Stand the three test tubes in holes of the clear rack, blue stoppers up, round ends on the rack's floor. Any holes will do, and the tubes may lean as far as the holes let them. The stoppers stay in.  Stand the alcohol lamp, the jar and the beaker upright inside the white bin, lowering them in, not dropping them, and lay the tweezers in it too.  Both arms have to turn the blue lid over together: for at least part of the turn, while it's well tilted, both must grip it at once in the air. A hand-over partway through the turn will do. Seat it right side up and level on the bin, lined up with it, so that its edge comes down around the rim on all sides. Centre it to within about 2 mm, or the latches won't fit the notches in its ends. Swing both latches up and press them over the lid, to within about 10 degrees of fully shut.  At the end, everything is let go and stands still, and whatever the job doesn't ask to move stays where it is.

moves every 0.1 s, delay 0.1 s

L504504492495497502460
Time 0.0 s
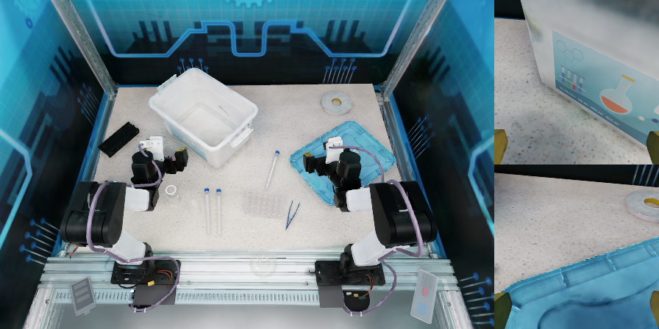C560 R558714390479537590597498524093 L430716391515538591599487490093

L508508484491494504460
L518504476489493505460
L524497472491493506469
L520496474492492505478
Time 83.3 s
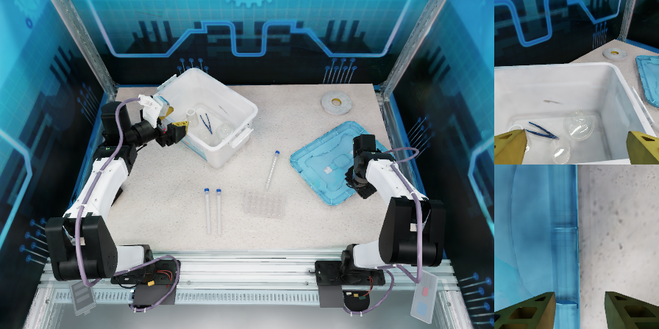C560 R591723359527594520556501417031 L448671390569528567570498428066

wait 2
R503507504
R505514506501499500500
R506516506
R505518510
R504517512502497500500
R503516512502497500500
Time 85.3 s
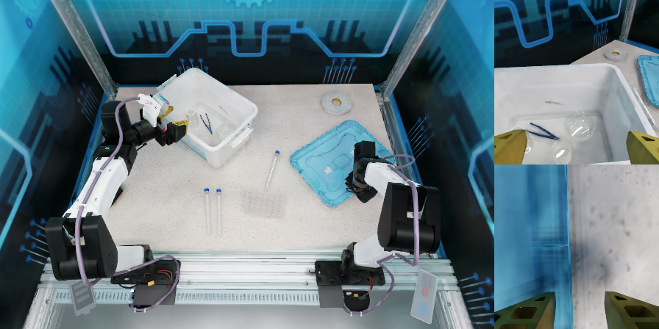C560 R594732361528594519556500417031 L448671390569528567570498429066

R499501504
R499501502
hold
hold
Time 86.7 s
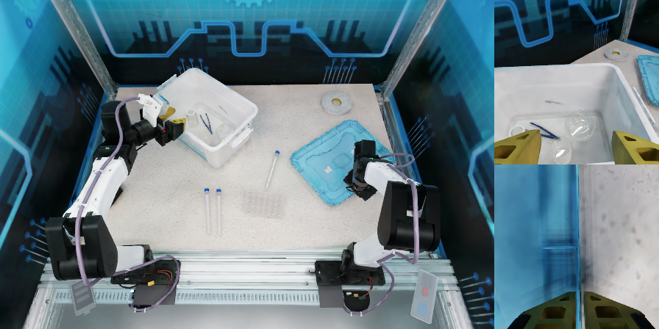C560 R594731362527594519557500418002 L448671390569528567570498429046

R498460492498499500499 L509496499504504503500
R497457495500499501499 L518492499509509506500
R492457503502495506499 L527486499514513509500
R488458511506492511499 L534479500518517511500
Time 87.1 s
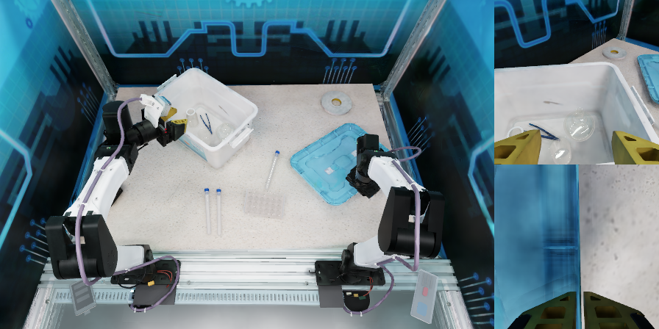C560 R593723360525596515559497419002 L451671390571528565567503426046

R485465519509488516499 L536473499520518512500
R482471520511485519499 L535473498521519512500
R479475521512483520499 L536477496520519512500
R476477523513482521499 L536481495519519511500
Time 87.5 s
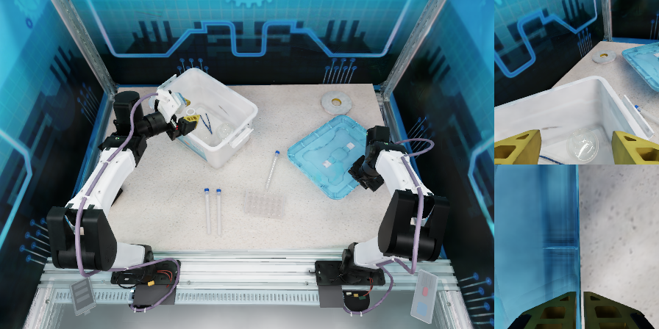C560 R590719364508597521566511425002 L461665392578526558553525419046

R475476525514482521499 L537485494519519511500
R474477525514482522499 L537486494519520510500
R472478523513483522499 L538487493520520509500
R471479521512483523499 L539487493520520509500
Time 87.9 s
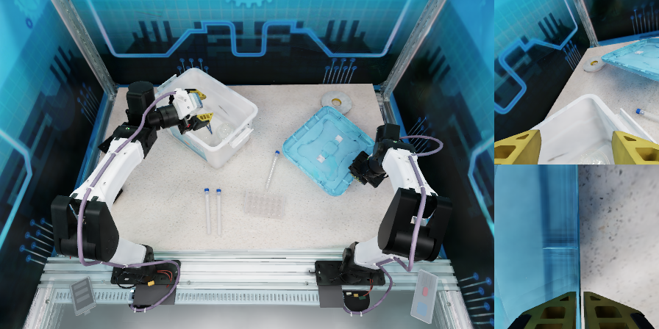C560 R585717368485595528572530437002 L472661392584525548535544417046

R468477519512484524499 L540487492520520508500
R466476517511484524499 L540486492520520508500
R462475514510484525499 L539487492521519508500
R459474511508484526499 L538489492520519507500
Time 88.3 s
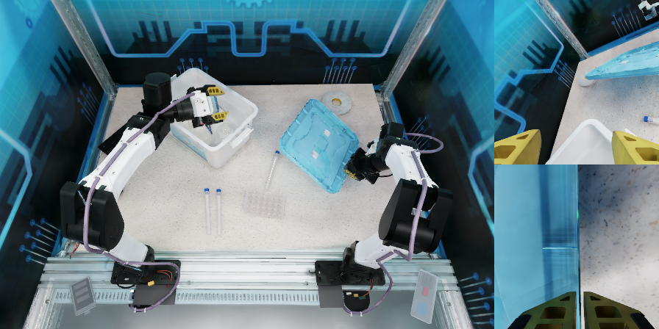C560 R577715372463588529572547449002 L485658392589524538516561423046

R458474508507485527499 L537490492520519507500
R458473506506485528499 L536490492520519507500
R460474503506486529499 L535490492520518506500
R461475502506486529499 L534490491520518506500
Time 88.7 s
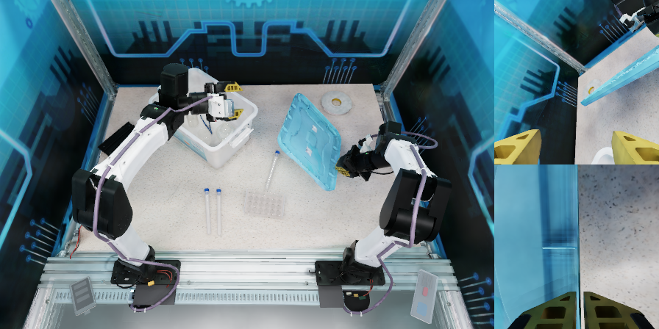C560 R569714373442578526566563458002 L496656392593524528500576435046

R462476500507486530499 L534492490520518506500
R463477500508487531499 L533493490520518505500
R465476501509488531499 L533498490519517505500
R468474502510490530499 L531502490517516504500
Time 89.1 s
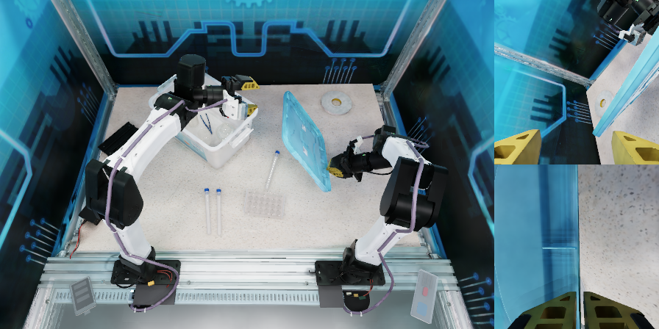C560 R561715373424562519554577466002 L506653392595524519487588454046

R472473502510492526499 L525504490514514504500
R476472503509494522499 L521506491510511503500
R480473503508496519499 L517505492507508502500
R482474502507497517499 L516504492505507501500
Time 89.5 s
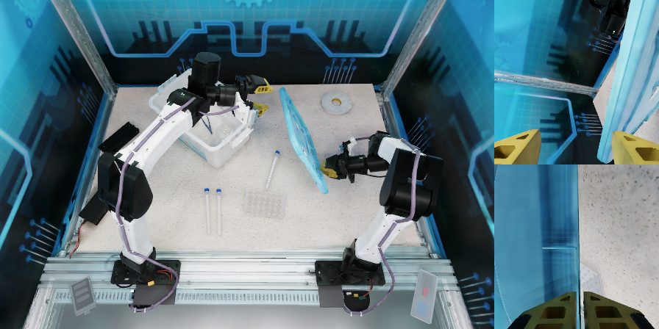C560 R556714373414548517543586475002 L513655391596526514480592466046

R484476502505498515499 L514504494503506500500
R485477501504498514499 L513503495503505500500
R486479501503498514499 L512502497503504500500
R487480500502498514499 L512500497504504499500
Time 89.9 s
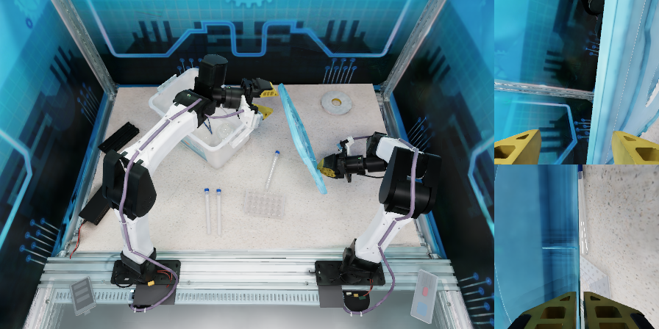C560 R554713373411543517539590480002 L516657390596527511478592468046

R487479501502498514499 L513499497504504499500
R488478501502499512499 L510497498504503499500
R489477502502500511499 L508496499504503499500
R491477502502500510499 L506494499504502499500
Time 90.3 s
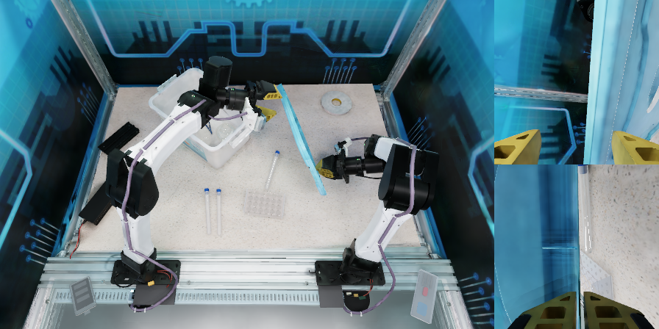C560 R553714373409539516536591481002 L519658389596527509477592470046

R491478502501501509499 L505494499503502499500
R492478502501501509499 L504496499502502499500
R492479502500501509499 L504497499
R493480501500501508499 L504498499
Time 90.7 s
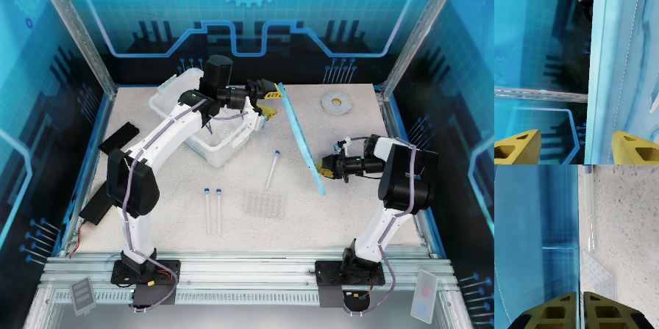C560 R552712373408537516534592481002 L519657390596527509477593472046

R495483501501501507499 L503498498
R497488500501501505499 L502499498
R498492500 L500499498
R500495501
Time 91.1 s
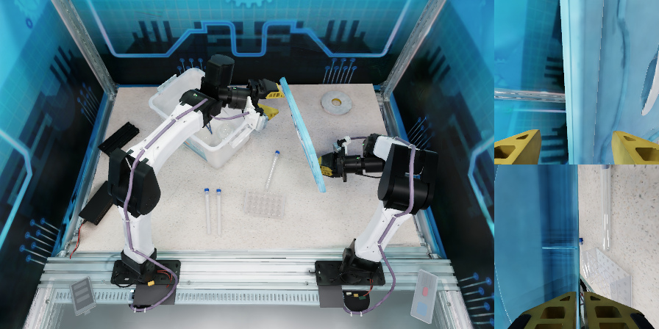C560 R551709373406531516527594480002 L520657389596526509477593472046

R500497501
R500498501
hold
hold
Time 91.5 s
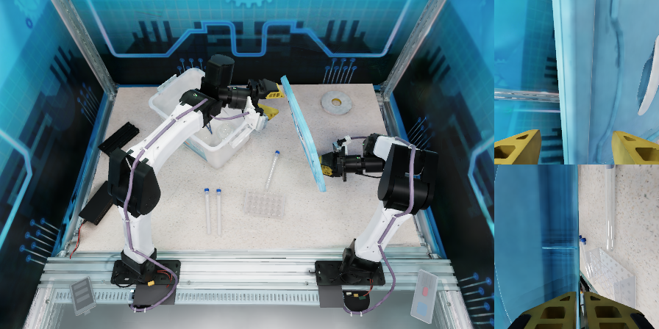C560 R551708373406530517527594481002 L520657389596526508477593472046

hold
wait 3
L505500501
L511500502500499499500
L517501502
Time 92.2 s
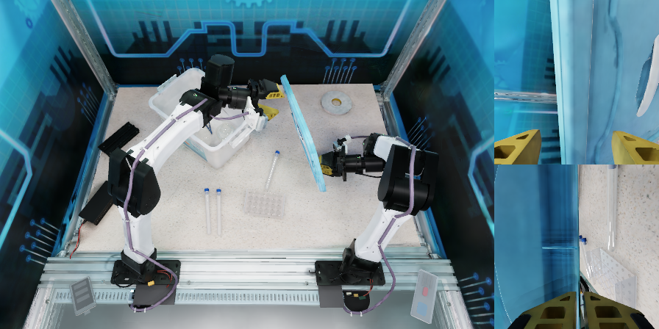C560 R551708373406530517527594481002 L520657389596526508477593473046

L520502503
L518502505
L511500507500497499500
L508499508500496499500
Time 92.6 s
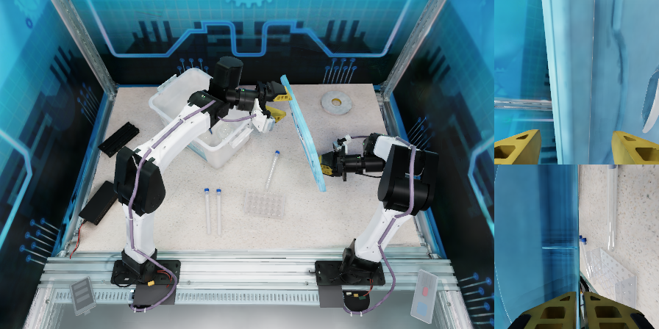C560 R551708373406530517527594481002 L526658388597525505477594474046

L508499508500496499500
L510500508500496500500
L512502507499496500500
L512502506499496500500
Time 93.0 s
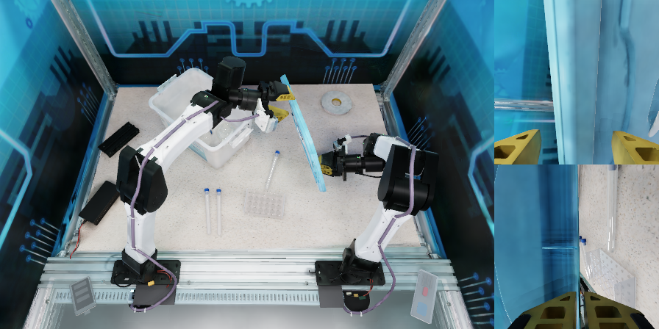C560 R551708373406530517527595482002 L528658388597525505477594475046

L509502506499496500500
L505501507499496500500
L503499508499496500500
L502499508499496500500
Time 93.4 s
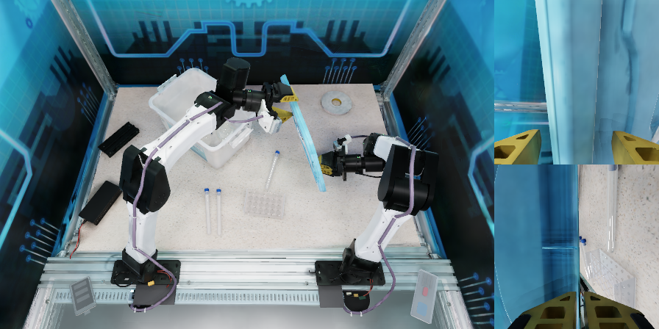C560 R551708373406530517527595482002 L530659388597525505477594474046

L502499507499496500500
L502501507499496500500
L502502506499497500500
L502501504
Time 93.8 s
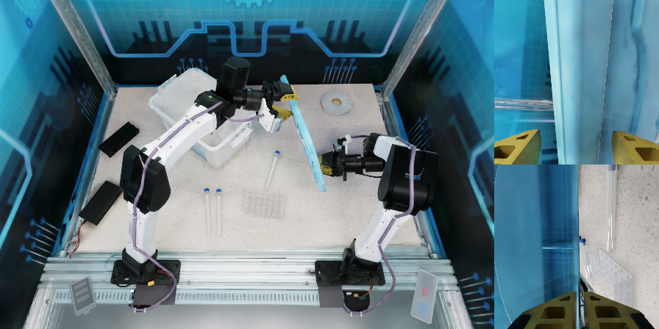C560 R551708373406531517528594482002 L530659389597525507478594473046

L501500502
L501498500
L500497499
L500498499
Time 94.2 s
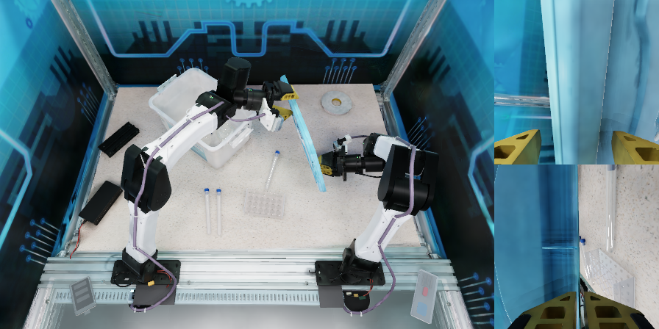C560 R551708373406531517528594482002 L530659390596525508478594473046

hold
hold
L500499499500500500466
L500499499500500500466
